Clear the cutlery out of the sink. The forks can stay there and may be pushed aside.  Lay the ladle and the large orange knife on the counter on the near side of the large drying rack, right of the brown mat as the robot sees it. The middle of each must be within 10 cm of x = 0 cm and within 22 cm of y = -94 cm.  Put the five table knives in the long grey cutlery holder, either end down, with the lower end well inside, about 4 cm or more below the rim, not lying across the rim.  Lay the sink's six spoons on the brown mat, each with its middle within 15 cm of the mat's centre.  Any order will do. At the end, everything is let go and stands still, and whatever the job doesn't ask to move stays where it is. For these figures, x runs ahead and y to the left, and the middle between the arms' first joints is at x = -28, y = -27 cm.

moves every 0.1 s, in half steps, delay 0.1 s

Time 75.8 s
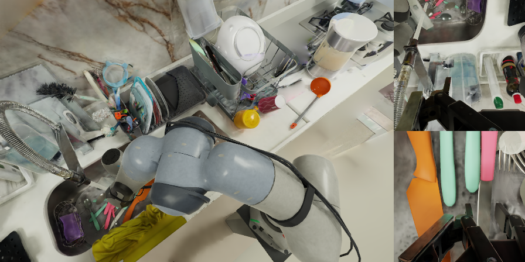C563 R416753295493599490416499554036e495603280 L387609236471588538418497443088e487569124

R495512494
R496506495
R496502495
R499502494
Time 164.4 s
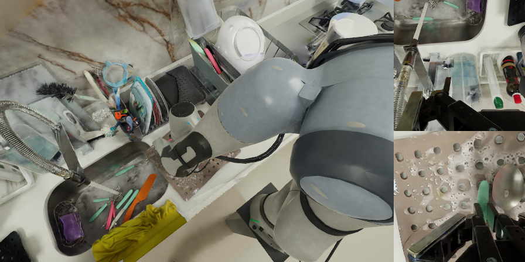C563 R487701311496599487442508581013e548547276 L387609236471588538418497443088e487569124

R503494502
R503494502
R503494502
R503494502
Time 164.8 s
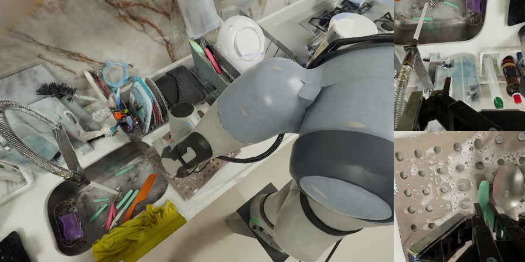C563 R488702311496599487442508581013e548547276 L387609236471588538418497443088e487569124

R503494502
R504494501
R503494500
R503494500
R503494500
R503496500
R504496498
R505498496
R505500496
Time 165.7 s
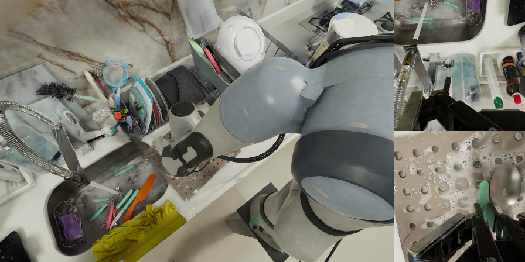C563 R487701311496599488442507581013e548547275 L387609236471588538418497443088e487569124

R506500495
R505500496
R504500495
hold
hold
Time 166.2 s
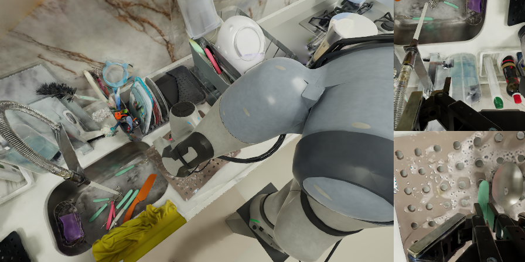C563 R488701311496599487442508581013e549547275 L387609236471588538418497443088e487569124

hold
hold
hold
R500500500500500500515
R500500500500500500515
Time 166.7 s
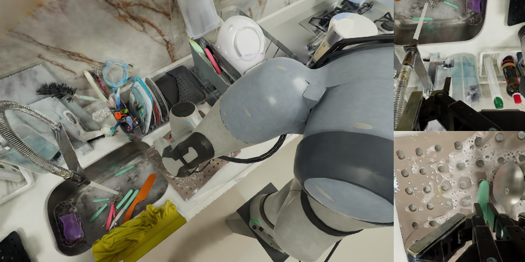C563 R488701311496599487442508581013e549547275 L387609236471588538418497443088e487569124

R500500500500500500515
R500500500500500500506
hold
R500500500
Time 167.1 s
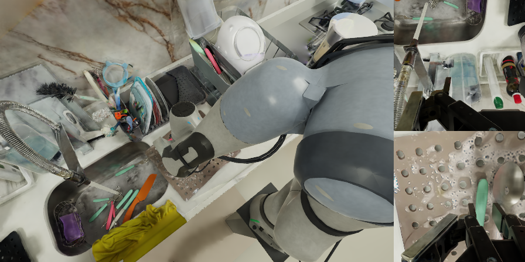C563 R488701311496599487442508581028e549546275 L387609236471588538418497443088e487569124

R500500500
hold
R500500500
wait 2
R499480502
R500460503
R498430506502494501500
R497406508502490504500
R486414499503462512500
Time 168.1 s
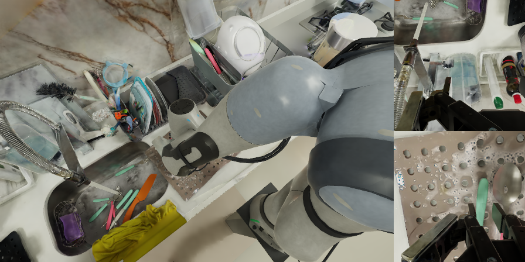C563 R488696311497599487440508579028e553545272 L387609236471588538418497443088e487569124

R477430490506434519500
R468460479508404526500
R462484467508386529500
R456498459510378530500
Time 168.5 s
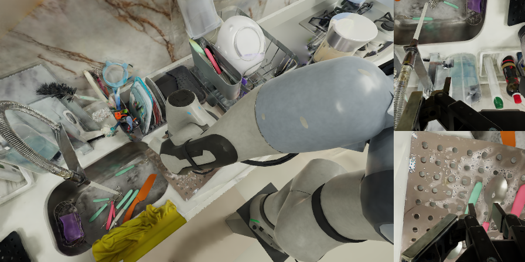C563 R485685309493599488416500554028e561543266 L387609236471588538418497443088e487569124

R448506463512374531500
R442510467513374532500
R438512469516374532500
R434520471516374532500
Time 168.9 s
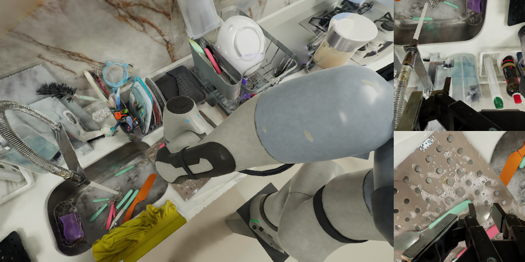C563 R479684303487598487402485489028e561543264 L387609236471588538418497443088e487569124

R432528471519374532500
R426536472521374528500
R419542475522374527500
R409548475524374528500
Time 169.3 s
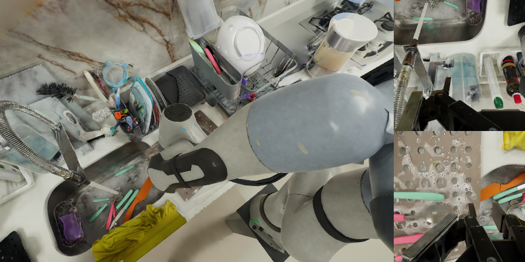C563 R472684297481597485434476429028e559543264 L387609236471588538418497443088e487569124

R400552473526374529500
R394560471528376529500
R393564470531378528500
R394568468531388526500
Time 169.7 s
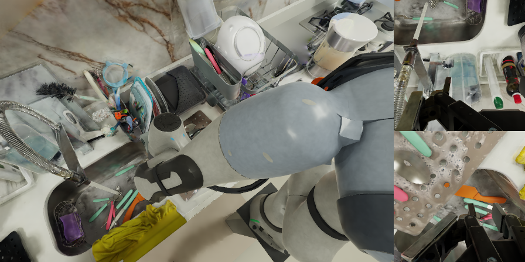C563 R462688291477596485497484401028e550545266 L387609236471588538418497443088e487569124

R397570471529398524500
R400570473529408522500
R405570477527414520500
R407570478527422518500
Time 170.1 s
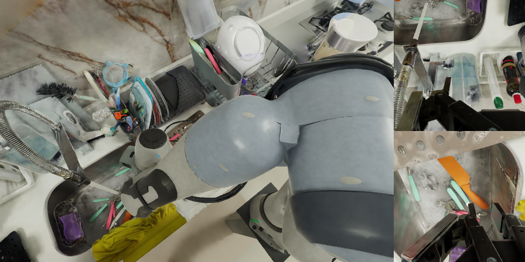C563 R449694285474596487552503414028e539549269 L387609236471588538418497443088e487569124

R408570479526426515500
R408574476526430512500
R404578471526434512500
R400582463526440509500
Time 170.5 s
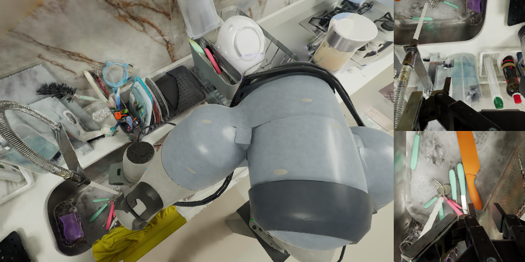C563 R439699280472595490580518442028e529555271 L387609236471588538418497443088e487569124

R400586460525444506500
R400590460525452504500
R402590461523456502500
R405588464522464501500
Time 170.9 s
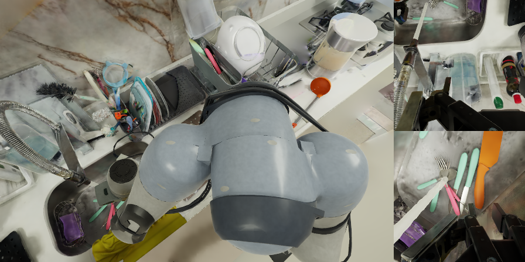C563 R427706273472596493592525469028e519562269 L387609236471588538418497443088e487569124

R408588466520472500500
R414588468517478498500
R420586470515484494500
R426586469512488491500
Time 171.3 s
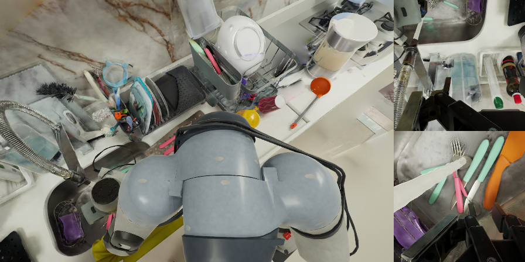C563 R415714265472596498595527487028e510570261 L387609236471588538418497443088e487569124

R427584471507490490500
R433584473506492489500
R436584475503494490500
R442584477500498487500
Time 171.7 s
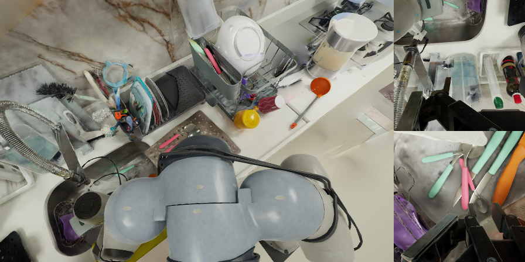C563 R407720259477597499597523494028e503579255 L387609236471588538418497443088e487569124

R444586475496500485500
R449586474493502482500
R452586471489504482500
R459582472486506482500
